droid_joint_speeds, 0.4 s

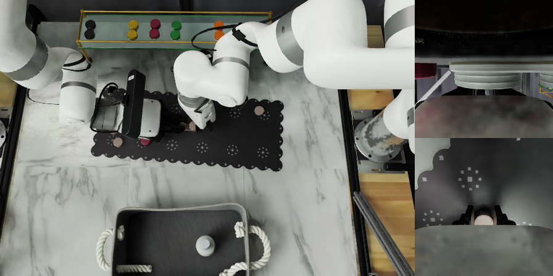R joints -6 23 -57 0 35 133, 47 -43 24, 0 1 -100, -77 -64 0, 26. L joints 6 23 -36 185 56 -180, 40 3 24, -1 -94 -35, 100 -1 0, 21. Camera -340 -81 978, 34 1 -94, 1 -100 -1

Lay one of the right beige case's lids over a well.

[0.03, -0.02, 0.03, 0.02, 0.00, 1.36, 0.78, 0.00, 0.00, 0.00, 0.00, 0.00, 0.00, 0.82]
